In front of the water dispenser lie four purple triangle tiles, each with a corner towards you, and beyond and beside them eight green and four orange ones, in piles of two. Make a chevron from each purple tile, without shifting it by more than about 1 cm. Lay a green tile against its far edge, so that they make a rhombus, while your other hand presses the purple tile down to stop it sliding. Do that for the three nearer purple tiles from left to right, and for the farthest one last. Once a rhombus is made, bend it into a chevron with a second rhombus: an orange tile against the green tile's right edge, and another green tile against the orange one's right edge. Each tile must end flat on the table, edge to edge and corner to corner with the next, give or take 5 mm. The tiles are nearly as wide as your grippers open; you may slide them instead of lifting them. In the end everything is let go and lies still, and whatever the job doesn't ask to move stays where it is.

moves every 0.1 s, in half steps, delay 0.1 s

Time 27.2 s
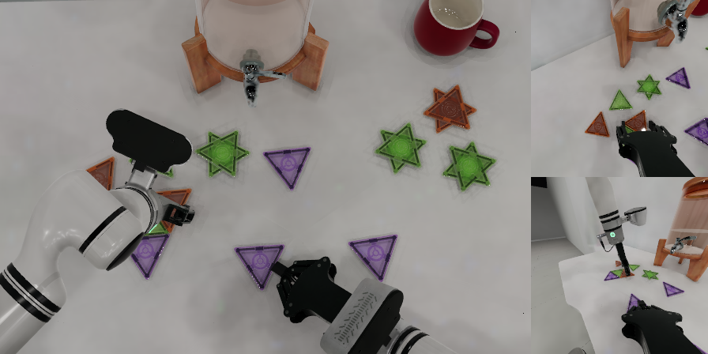C575 R504719279434556550560500580000e604648221 L465724304502596528592509462061e430642241

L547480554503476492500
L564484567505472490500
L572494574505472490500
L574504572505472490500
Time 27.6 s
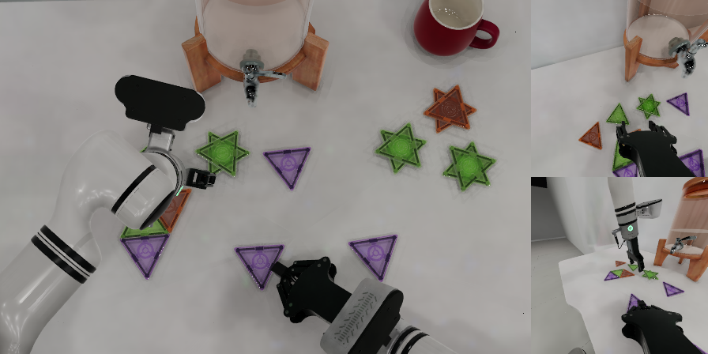C575 R504719279434556550560500580000e604648221 L474722317502595531598504482061e441639248

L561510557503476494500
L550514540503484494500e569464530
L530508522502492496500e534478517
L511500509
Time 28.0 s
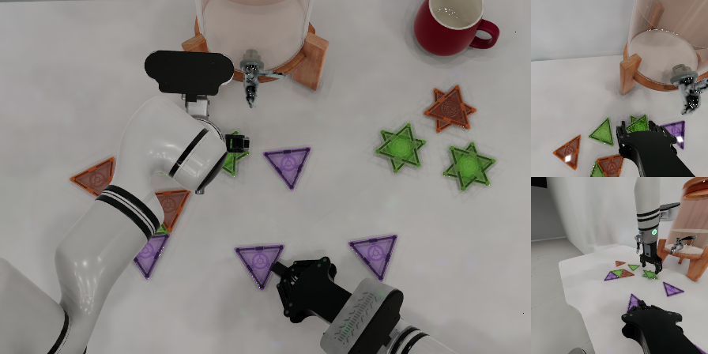C575 R504719279434556550560500580000e604648221 L483725325501595532600500496061e453634254

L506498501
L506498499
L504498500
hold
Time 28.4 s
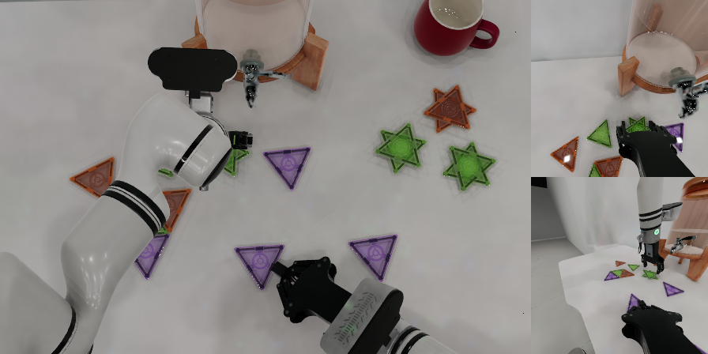C575 R504719279434556550560500580000e604648221 L483724325501595532600500495061e455633254

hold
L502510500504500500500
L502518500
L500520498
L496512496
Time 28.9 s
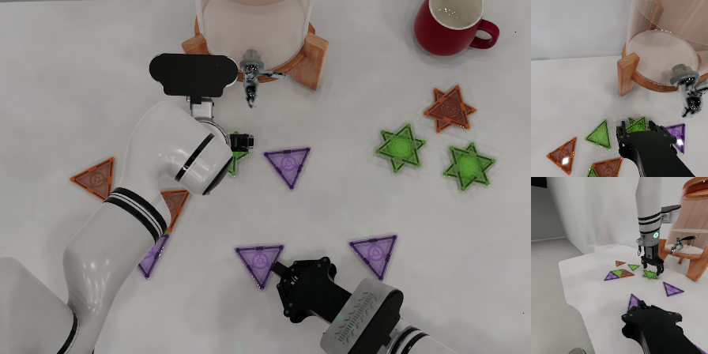C575 R504719279434556550560500580000e604648221 L483727325501594534600500496061e454635253

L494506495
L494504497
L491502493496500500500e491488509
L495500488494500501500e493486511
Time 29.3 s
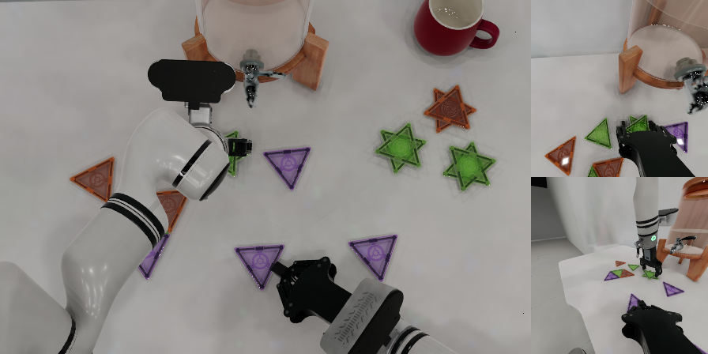C575 R504719279434556550560500580000e604648221 L483728324502594533600500495061e454635253

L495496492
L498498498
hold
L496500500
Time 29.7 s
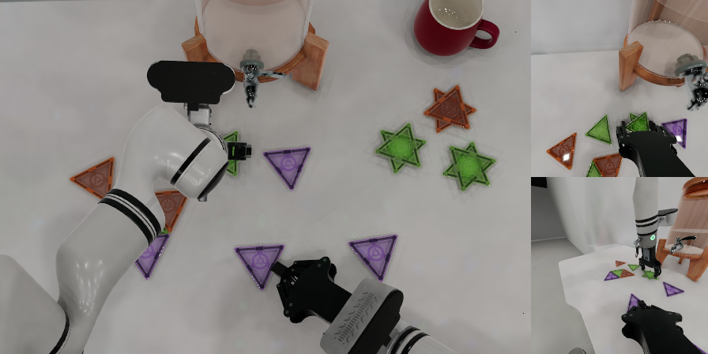C575 R504719279434556550560500580000e604648221 L483728322502595531600500496061e453634254

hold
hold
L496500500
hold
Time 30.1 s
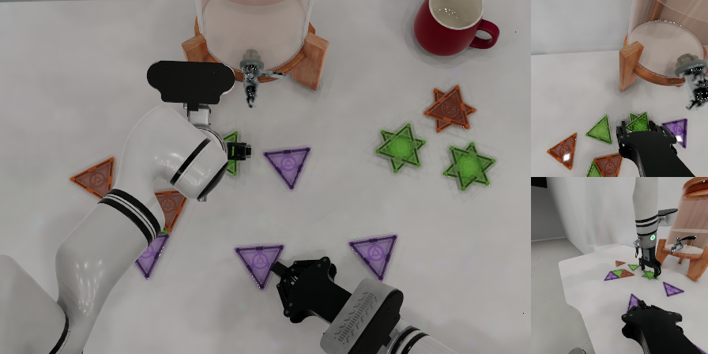C575 R504719279434556550560500580000e604648221 L483728323502595531600500495061e453634254

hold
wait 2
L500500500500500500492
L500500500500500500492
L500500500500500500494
